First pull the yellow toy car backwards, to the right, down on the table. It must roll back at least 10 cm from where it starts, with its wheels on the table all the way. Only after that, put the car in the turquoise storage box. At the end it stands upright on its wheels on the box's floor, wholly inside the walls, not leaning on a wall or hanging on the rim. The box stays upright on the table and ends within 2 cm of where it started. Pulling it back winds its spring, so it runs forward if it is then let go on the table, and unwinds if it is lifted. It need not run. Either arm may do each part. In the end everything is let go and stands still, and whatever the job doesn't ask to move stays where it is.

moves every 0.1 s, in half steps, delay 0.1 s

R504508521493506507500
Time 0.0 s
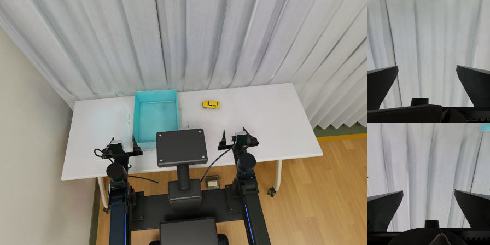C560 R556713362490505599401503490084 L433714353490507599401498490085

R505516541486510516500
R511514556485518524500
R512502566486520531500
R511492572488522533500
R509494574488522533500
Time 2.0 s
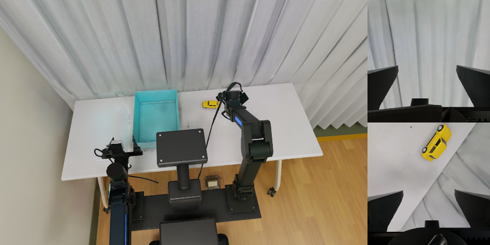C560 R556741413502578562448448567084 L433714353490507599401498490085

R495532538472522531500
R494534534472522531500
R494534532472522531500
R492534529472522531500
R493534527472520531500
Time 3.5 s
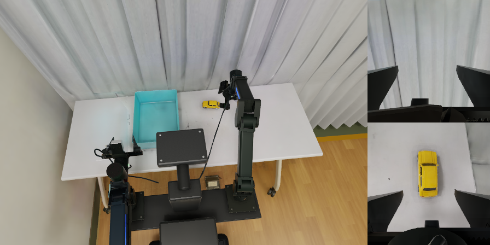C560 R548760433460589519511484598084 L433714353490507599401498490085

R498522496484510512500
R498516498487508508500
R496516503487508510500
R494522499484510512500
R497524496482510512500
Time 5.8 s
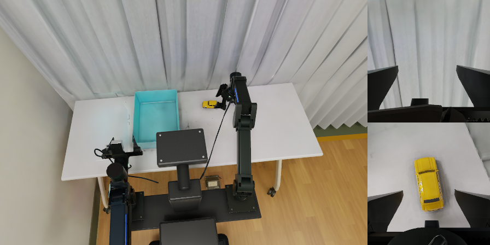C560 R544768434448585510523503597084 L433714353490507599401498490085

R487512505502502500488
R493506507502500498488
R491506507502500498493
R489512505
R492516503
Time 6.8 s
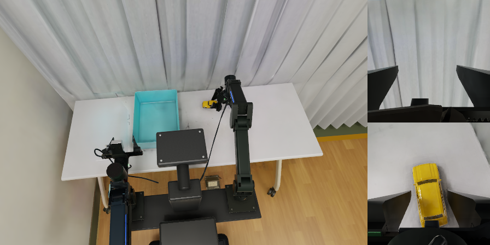C560 R539774435448585510524502597046 L433714353490507599401498490085

R500500502500500498460
R500500502500500498460
R500500502502500498460
hold
hold
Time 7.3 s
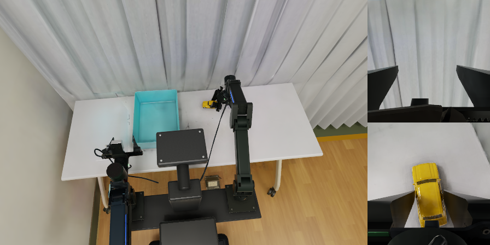C560 R539774435448585510524503597046 L433714353490507599401498490085

hold
hold
hold
hold
hold
hold
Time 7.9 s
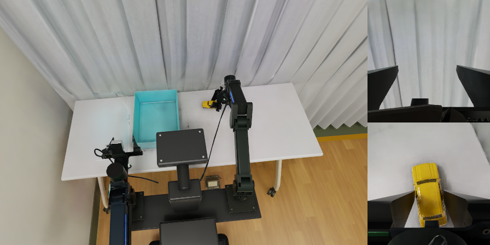C560 R539774435448585511524502597046 L433714353490507599401498490085

R502510500499500492490
R504518500498500486490
R520516498497502488490
R537514496499504494490
R565514492498506496490
R586514488499508494490
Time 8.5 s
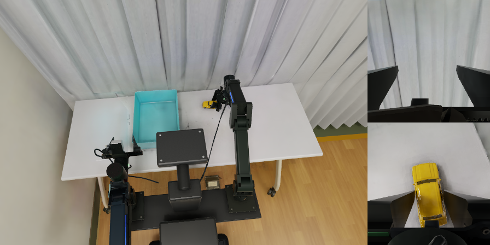C560 R543775435451587511526502597045 L433714353490507599401498490085

R592512487499508494490
R588512487499506494490
R562512487499502494490
R562512485499504494490
R570512484498504496490
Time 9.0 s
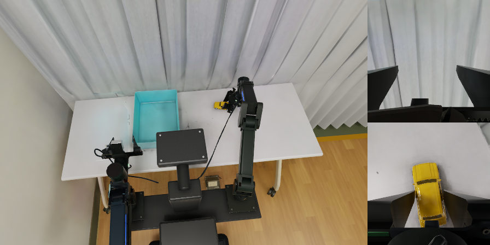C560 R558775433452587514531502595045 L433714353490507599401498490085

R577512483498506496490
R573512483498506496490
R548512486
R532512488
R516486484 L523504513494510503500
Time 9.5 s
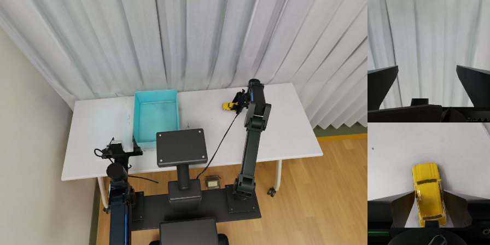C560 R571775431453586517535501594045 L433714353490507599401498490085

R506462481497500496490 L545508528489520507500
R487442474496498498490 L552502533489524509500
R467428474500494504490 L550494532491522509500
R460428477502492504490 L549496530491522509500
R451438474499486506490 L547500530491522509500
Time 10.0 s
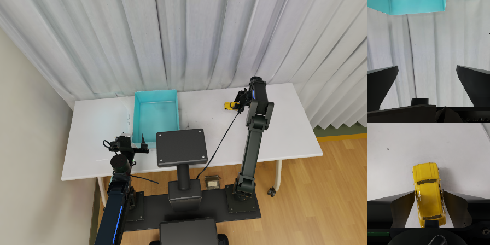C560 R570765426457589514534501594045 L443717359505519598400494506085

R443444469499480506490 L549502530491524507500
R442448467499478508490 L549500528491526507500
R440450466501478508490 L547500526491526507500
R436454466501478508490 L547502526489526509500
R432456465499480508490 L547506524489526509500
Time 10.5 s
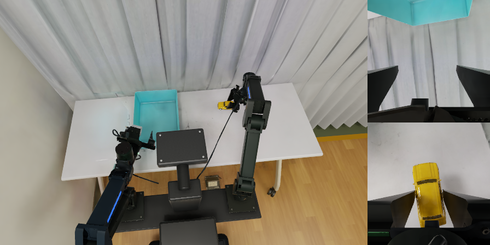C560 R557753419454589506517502598045 L454719366523531592404489528085

R429460467499480510490 L546508522487526508500
R428464465501480510490 L544512519487526508500
R430466463501482508490 L542512519487526506500
R428468465501484508490 L540514517485526506500
R425470467501484508490 L540514515485526508500
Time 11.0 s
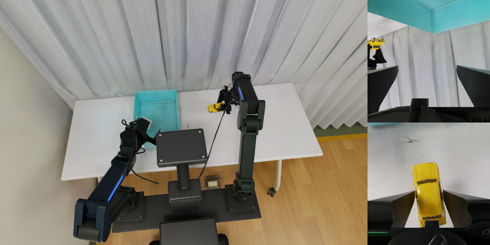C560 R541746410452588499502503600045 L464722372538542582412488547085

R427472467501484508490 L539514513485526508500
R427474467501484508490 L537516513485528508500
R427476467499486508490 L535518512485528508500
R428478465499486508490 L533518508485528508500
R428482463499486508490 L532518506483526508500
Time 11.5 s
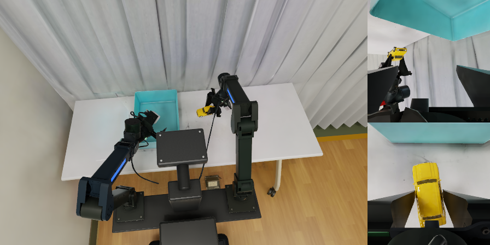C560 R526743402452588492489503599045 L471725376549555568424489564085

R426482465499488508490 L532518506483528506500
R426484465499488510490 L530520506485528506500
R426484465499488510490 L528520501483528508500
R428486463499488508490 L526518501483526508500
R432486465499490508490 L524518499485526506500
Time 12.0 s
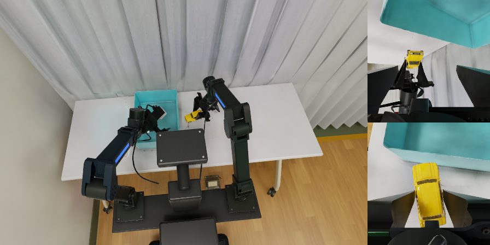C560 R510742393452587487477502597045 L477728379557565550439493579085

R454488478499494508490 L519516496490518503500
R464490483499496508490 L515512494490516503500
R466490482499496506490 L515510496490516503500
R462490481497494506490 L513510495490514501500
R466490484497494506490 L513512494492512501500
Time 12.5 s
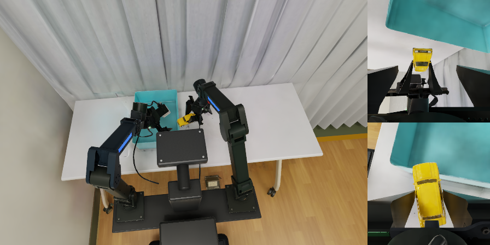C560 R501742389452587484472502596045 L479731380560570539448497585085

R471490486497496506490 L511508493492510501500
R479492489497498506490 L511508495494510499500
R479492489499498506490 L509506495494510499500
R479492489499498506490 L509506495494508499500
R479490489497498506490 L509506495494508499500
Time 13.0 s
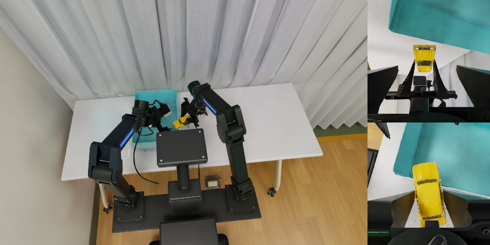C560 R497742386453587483469502595045 L480732380560573534453498588085

R479488491497498506490 L509508493492508499500
R485488494497500506490 L509506493494506497500
R491490495497500506490 L507504493496504498500
R492490497497500506490 L507502493
R492490497497500506490 L507504495
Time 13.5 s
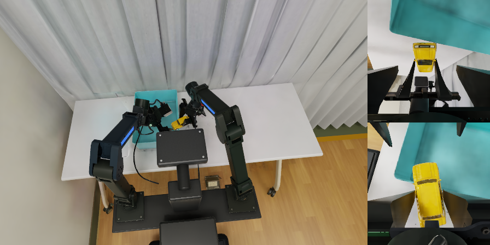C560 R495742385453587483469502595045 L480732380560573531455499589085

R492490497499500506490 L507504495
R492490497499500506490 L505502495
R494490497497500506490 L502500496
R496494498
hold
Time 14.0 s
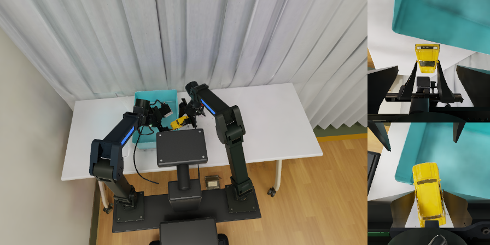C560 R494741385451585482469502595045 L481732379561573530456501590085

hold
hold
L515516506
L527528511
L527532513500500500500
L510518513
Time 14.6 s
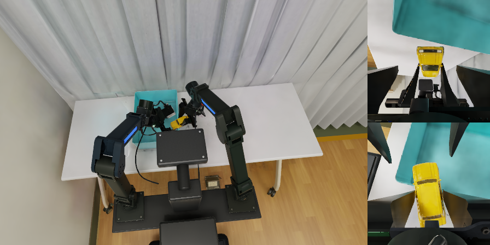C560 R494741385451585482469502595045 L486736380563573528458502591085

L508516513502498500487
L511516511502498500487
L511518511502498502493
L507514511
L505514511
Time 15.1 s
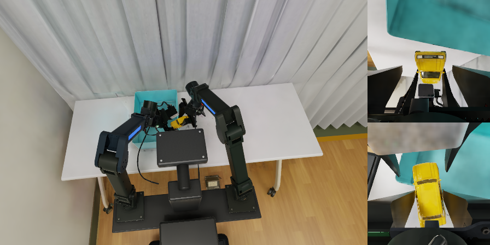C560 R494741385450585482469502595045 L488740382563573527458502591073

L507512511
L507512511
L505510509
L501506508502496500460
L499504508502496500460
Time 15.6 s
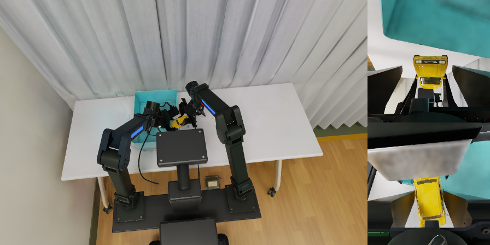C560 R494741385450585482469502595045 L490742383563572528458502591058

L497504506502498502460
L498502502500498502460
L498504502500498502460
L496504502500498502460
L498502502
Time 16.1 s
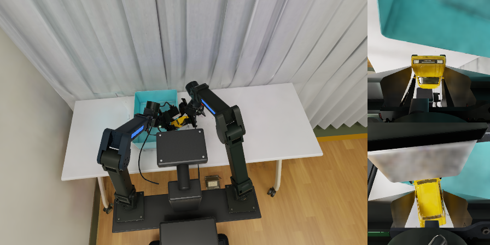C560 R494741385451585482469503595045 L490742383563572528458501591044

L498502502
L498502502
hold
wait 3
R500500500500500500531
R500500500500500500531
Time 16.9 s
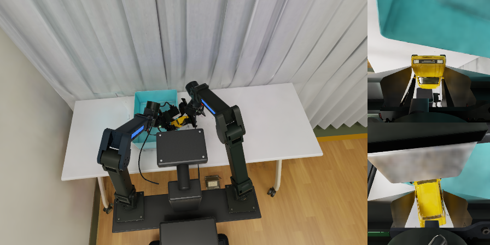C560 R494741385450585482469502595049 L490742383562573529457501590044

R500500500500500500525
R502502500500500498507 L504494498
L506494499
L506492501
L504492502
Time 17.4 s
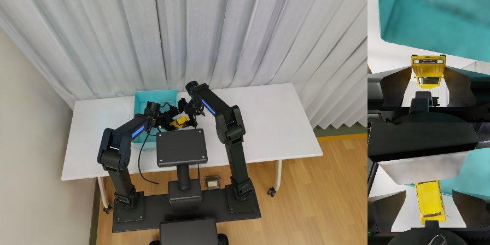C560 R494740385450585482469502595075 L490743383561574528456501590044

R516482502 L480494500502494498490
R528460503 L456494499502486498490
R544444501 L446496510500474500490
R551438496 L447496524500464500490
R533460494 L467498520500474500490
